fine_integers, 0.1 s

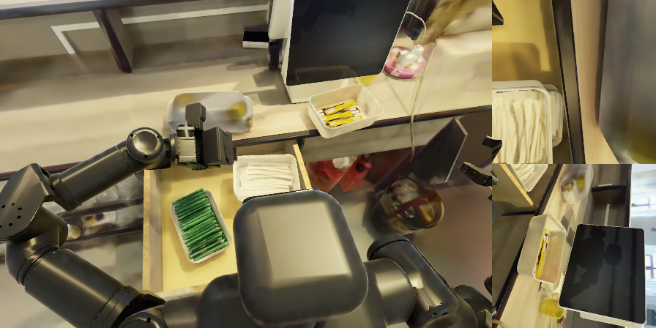R 260 -529 201, 83 48 -29, 50 -86 2, 105. L 438 73 29, 30 -35 -89, -19 -93 31, 105. Camera 5 69 745, 49 -9 -87, -17 -98 0
26042,-52885,20079,-22283,-6194,-16537,10460,43758,7301,2946,27521,-1919,4747,10460

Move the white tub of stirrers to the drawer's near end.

26042,-52885,20079,-22283,-6194,-16537,10460,42716,5136,1916,28918,-1810,3505,10460
